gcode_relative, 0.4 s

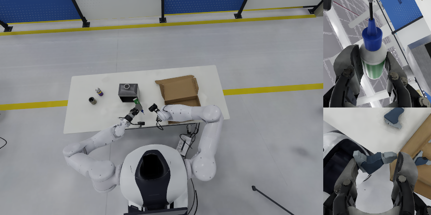R 408 -62 107, 19 17 -97, 60 -80 -2, 60. L 486 99 212, 76 -65 -3, 32 42 -85, 36. Camera 2 -45 1335, 38 -3 -93, -8 -100 -1

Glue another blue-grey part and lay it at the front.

T1 G91 G1 X-0.5 Y0.7 Z-18.5 A-4.7 B7.6 C-13.4 S45.6
T2 G91 G1 X-0.4 Y-0.3 Z-0.2 A0.0 B0.0 C0.0 S22.5
